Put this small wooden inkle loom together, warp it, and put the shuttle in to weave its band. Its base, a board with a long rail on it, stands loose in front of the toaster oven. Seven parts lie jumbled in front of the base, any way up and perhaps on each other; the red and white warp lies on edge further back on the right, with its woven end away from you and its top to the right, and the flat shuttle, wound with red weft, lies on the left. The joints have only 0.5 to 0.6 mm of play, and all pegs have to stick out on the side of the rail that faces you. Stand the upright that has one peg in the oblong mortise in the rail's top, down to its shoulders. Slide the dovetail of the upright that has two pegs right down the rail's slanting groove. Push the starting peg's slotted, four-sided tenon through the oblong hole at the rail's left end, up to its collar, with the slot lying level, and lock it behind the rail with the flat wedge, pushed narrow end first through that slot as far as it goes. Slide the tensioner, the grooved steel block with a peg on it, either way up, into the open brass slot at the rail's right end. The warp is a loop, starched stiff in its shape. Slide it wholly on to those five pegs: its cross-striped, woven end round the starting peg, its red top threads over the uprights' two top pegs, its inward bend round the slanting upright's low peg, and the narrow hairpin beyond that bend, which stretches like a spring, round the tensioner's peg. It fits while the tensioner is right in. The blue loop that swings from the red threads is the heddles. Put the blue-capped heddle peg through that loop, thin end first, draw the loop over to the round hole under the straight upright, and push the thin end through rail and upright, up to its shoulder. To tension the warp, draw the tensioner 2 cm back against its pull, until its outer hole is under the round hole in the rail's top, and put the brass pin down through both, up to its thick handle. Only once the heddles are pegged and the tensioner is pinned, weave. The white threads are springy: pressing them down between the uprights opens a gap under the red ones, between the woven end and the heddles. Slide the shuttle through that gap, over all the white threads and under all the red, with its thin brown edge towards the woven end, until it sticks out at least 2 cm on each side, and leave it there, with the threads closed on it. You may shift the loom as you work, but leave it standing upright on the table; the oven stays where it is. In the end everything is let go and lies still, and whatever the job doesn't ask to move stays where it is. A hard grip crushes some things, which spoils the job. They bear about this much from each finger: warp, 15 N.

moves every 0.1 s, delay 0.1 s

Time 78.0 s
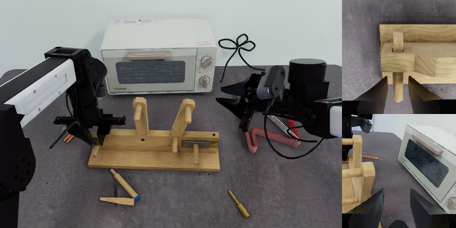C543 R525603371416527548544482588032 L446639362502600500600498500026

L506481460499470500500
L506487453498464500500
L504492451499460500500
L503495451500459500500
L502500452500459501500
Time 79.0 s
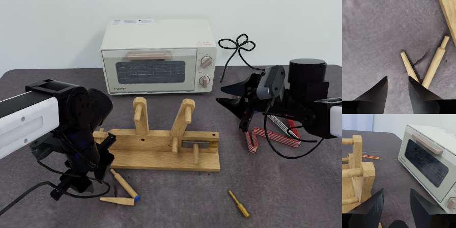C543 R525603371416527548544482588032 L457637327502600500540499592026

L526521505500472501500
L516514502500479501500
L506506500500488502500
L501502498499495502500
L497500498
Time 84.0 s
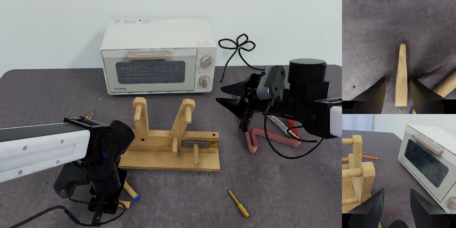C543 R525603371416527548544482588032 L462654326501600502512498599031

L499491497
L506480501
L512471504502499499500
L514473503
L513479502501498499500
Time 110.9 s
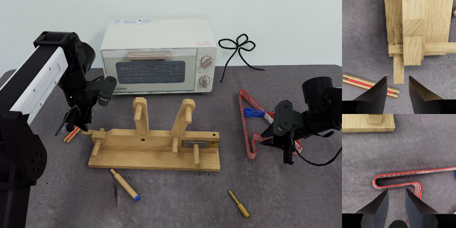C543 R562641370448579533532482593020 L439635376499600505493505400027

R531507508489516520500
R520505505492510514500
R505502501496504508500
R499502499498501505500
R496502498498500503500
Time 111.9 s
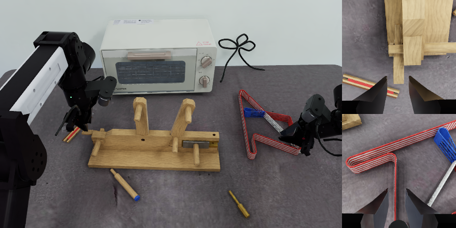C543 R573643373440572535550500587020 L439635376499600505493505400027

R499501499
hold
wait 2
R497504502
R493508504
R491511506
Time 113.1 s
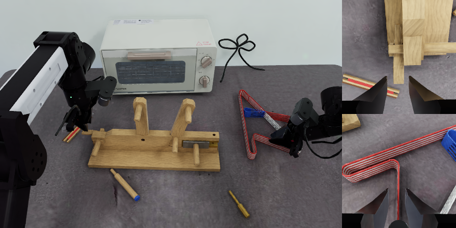C543 R567647375438571533549502587020 L439635376499600505493505400027

R499507503
R498508503
R498507503
R499505503
R501504502
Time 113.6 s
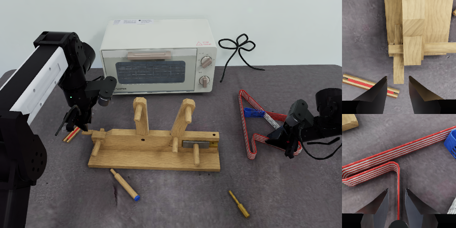C543 R565650376438571533549502587020 L439635376499600505493505400027

R502503502
R502503501
R502502501500500498486
R502502501501500498486
R502502501500500499494
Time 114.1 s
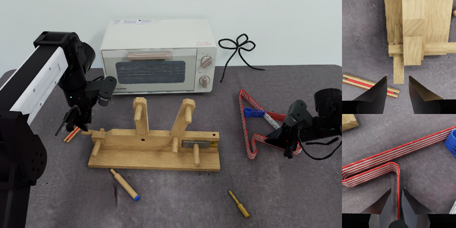C543 R565650377438571533549502587007 L439635376499600505493505400027

R502501501
hold
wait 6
R500499500
R500498500
R500492498
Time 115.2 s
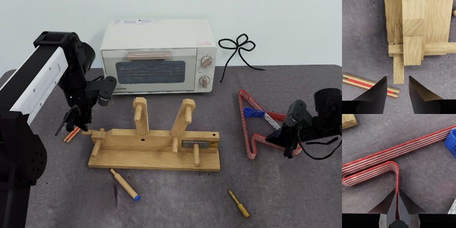C543 R565650377439571533549501587002 L439635376499600505493505400027

R500486497
R500480494
R500475493
R500477495
R499483496
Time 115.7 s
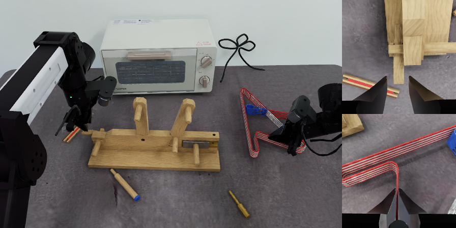C543 R566645375439572532549502587002 L439635376499600505493505400027

R499490498
R499492500
R499494501
R499494501
R499494501
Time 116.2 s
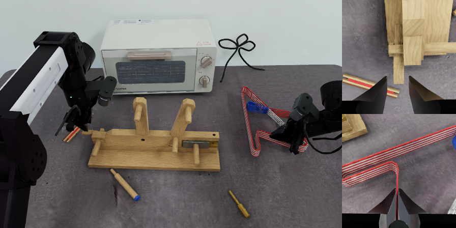C543 R566643374439573532549503587002 L439635376499600505493505400027

R499494501
R499495501
R499497501
R499498500
R499498500
hold
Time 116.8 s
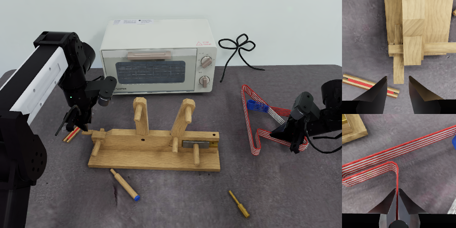C543 R566641374439572533549501587002 L439635376499600505493505400027

hold
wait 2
R497496495502498497500
R494491489504496495500
R490482477508490489500
R486477467510486485500
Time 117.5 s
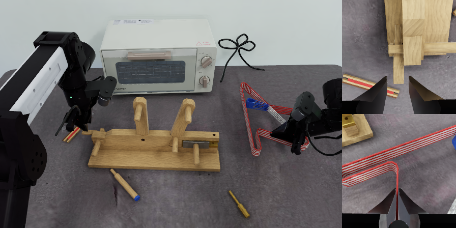C543 R564638371440572534545496589002 L439635376499600505493505400027

R484476457512482482500
R485478452513481480500
R489483447513480479500
R491486445513479479500
R495492444513478478500
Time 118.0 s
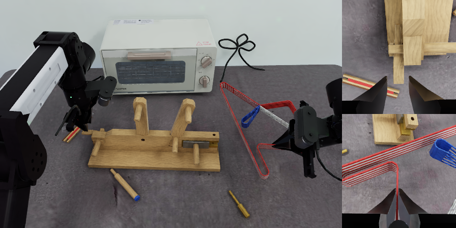C543 R557626348450579535513466593002 L439635376499600505493505400027

R497496444513477478500
R495503458514477477500
R491507471515477476500
R480508495517478476500
R470505514520478477500
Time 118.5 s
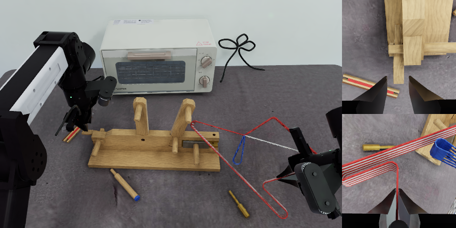C543 R551626327464584539459448575002 L439635376499600505493505400027

R459501523523479479500
R453499522525481481500
R448495516525483485500
R446493512525485487500
R447492512522488488500
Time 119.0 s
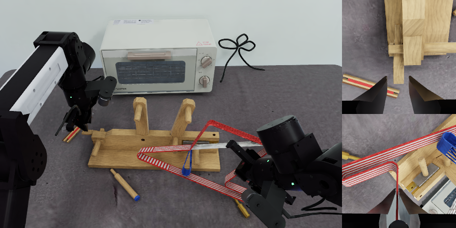C543 R526627332467575557425442532002 L439635376499600505493505400027

R449493514520490488500
R451496520518493487500
R452499524516495487500
R463501522512497489500
R474501519509498492500
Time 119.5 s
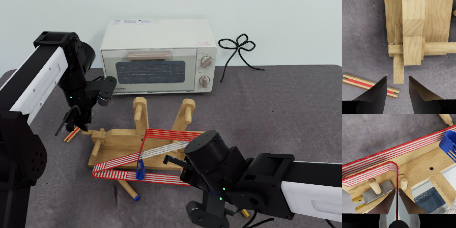C543 R504629337469567568412453507002 L439635376499600505493505400027

R488499514506500495500
R496498510504501498500
R500497506502502499500
R501497504502502500500
R501497503
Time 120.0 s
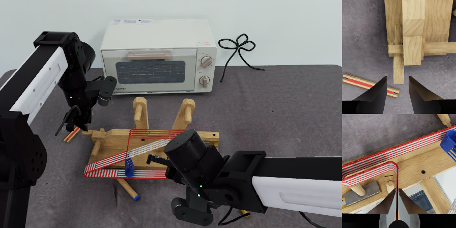C543 R498629341471564571410457502002 L439635376499600505493505400027

R501498503
R502498503
R501498503
R500499502
hold
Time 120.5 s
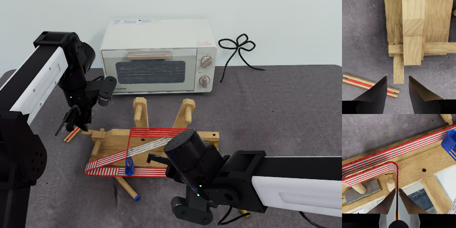C543 R499629341472564572410457503002 L439635376499600505493505400027

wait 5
R500501500
R500501501501501500500
R500502503
R500502505
R500502507
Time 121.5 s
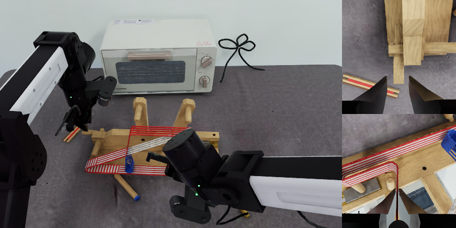C543 R499629342473563573410457504002 L439635376499600505493505400027

R500500508
R500499506
R499500505
R499501506
R499500506
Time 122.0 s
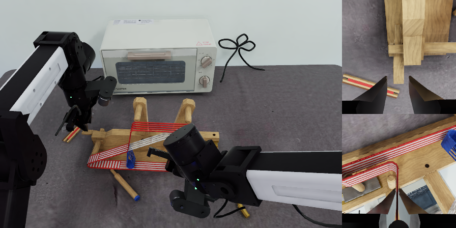C543 R499629346474562574410457504002 L439635376499600505493505400027

R499500504
R499500503
R499501502
hold
hold
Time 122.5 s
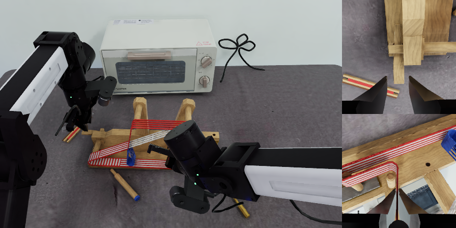C543 R499629347473563573410457504002 L439635376499600505493505400027

hold
hold
R500500501
R500500501
R500500504
R500500506
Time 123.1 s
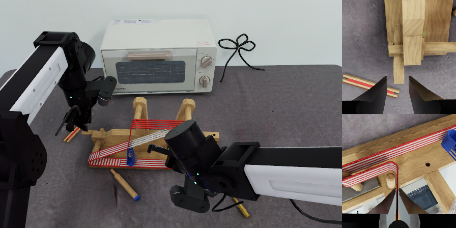C543 R499629348473563573410457503002 L439635376499600505493505400027

R501500507
R501500507
R500500505
R500500504
R500500504
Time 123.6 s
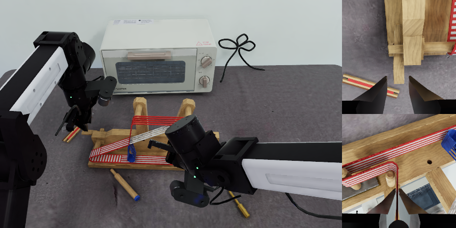C543 R499629351473563573410457504002 L439635376499600505493505400027

R500500503
hold
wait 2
R500500502
R500500504
R501500507
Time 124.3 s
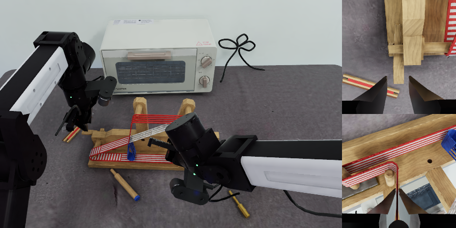C543 R499629352473563573410457504002 L439635376499600505493505400027

R501500509
R501500507
R500500506
R500500507
R501500508
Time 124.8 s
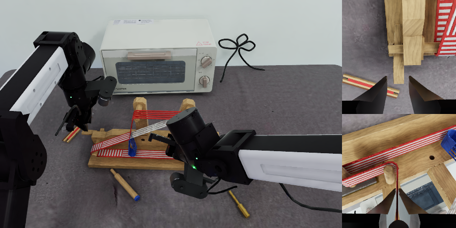C543 R499629356473563573410457504002 L439635376499600505493505400027

R500500505
R500500504
R500500504
R500500503
hold
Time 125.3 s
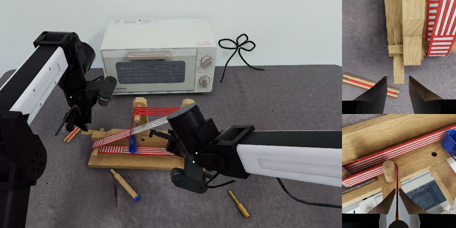C543 R499629358473563573410457504002 L439635376499600505493505400027

hold
hold
R500500500500500500513
R500500500500500500513
R500500500500500500508
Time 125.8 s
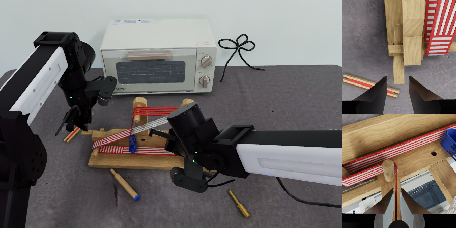C543 R499629358473563573410457504010 L439635376499600505493505400027

R501500499
R502497495 L500498496500500502505
R503494492 L501496493501501503505
R505490488 L501493482502502506500
R506490484 L501491474504502507500
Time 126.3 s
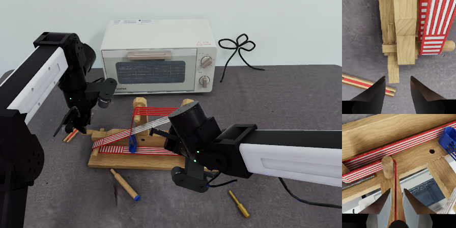C543 R499627357472562573410456503014 L438635372496600504492503400031

R506492486 L498493465505503509500
R506495490 L496496460506503509500
R506494489 L501503460507507511500
R507492487 L508508463508510511500
R512484483500502499500 L522513471509518512500
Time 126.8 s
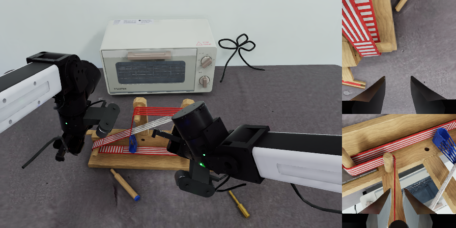C543 R501622351472562573410456502014 L440634350480597511481507402032

R518478481499504499500 L532513478510525513500
R529476493499507497500 L538514480511530514500
R537478506500510496500 L539513479512531515500
R546478517500513495500 L537511479512529516500
R549477521500514495500 L535510480512526516500
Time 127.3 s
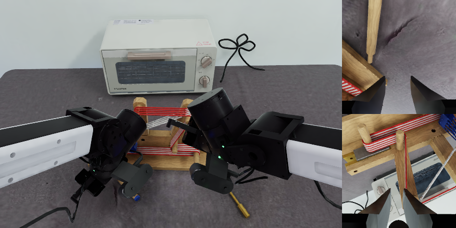C543 R514611351482563576410459512014 L458642336469588535437509423032

R548479519500513495500 L533507490511515517500
R545481515500512495500 L533505499511506518500
R534486509500508496500 L526503505510499515500
R524490505500506497500 L517501506508496511500
R512495501499503498500 L506499505505496506500
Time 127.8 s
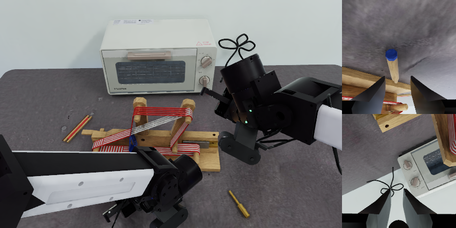C543 R530603360497563578411463527014 L472646334456575550425501434032

R506497499 L501498502503498503500
R503499499 L499497501
R502500499 L500498501
R502500499
R502500499
